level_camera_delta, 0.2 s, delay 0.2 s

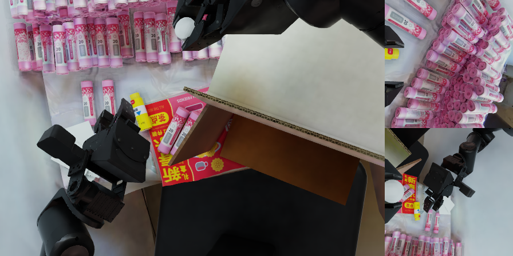R -159 476 100, -65 58 -48, -43 23 87, 28. L -408 732 -3, -19 66 73, 89 -20 41, 46. Camera 867, -31 95 -5, 95 31 0

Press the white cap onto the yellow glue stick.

R500500500500500500484 L505536457463508499519
